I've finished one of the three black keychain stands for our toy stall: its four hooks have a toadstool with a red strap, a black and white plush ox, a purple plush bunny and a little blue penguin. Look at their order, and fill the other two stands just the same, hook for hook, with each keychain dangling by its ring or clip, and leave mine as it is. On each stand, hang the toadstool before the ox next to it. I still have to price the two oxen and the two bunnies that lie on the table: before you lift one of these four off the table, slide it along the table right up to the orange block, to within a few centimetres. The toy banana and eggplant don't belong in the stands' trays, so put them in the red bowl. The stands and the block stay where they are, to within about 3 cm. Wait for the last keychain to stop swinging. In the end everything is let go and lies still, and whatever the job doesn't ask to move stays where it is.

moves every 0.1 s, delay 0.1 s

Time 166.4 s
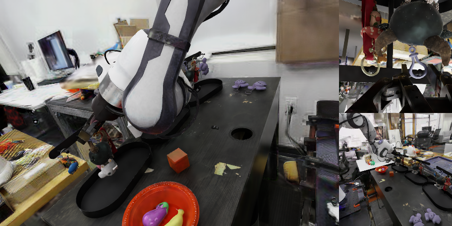C528 R423570367423562512485500401034e554469350

hold
hold
hold
hold
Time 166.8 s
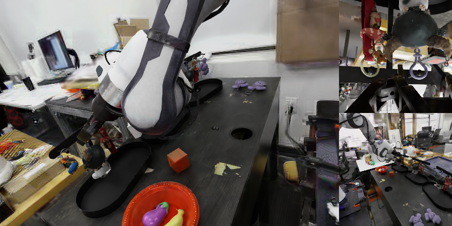C528 R423570367423562512484500401045e554469350

hold
hold
hold
hold
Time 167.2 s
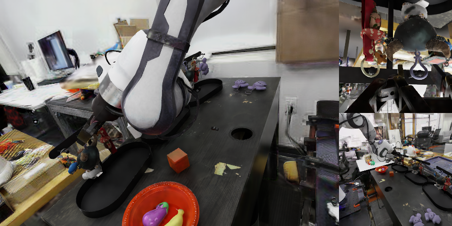C528 R423570367423562513484500401045e554469350

hold
hold
R509496498
R517492495499499501500
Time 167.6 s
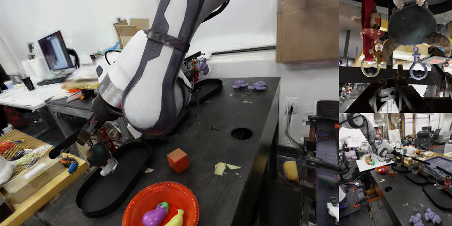C528 R423570367423562513484500401045e554469350

R532489493
R545488491498500500500
R544489491
R546493499496500493500
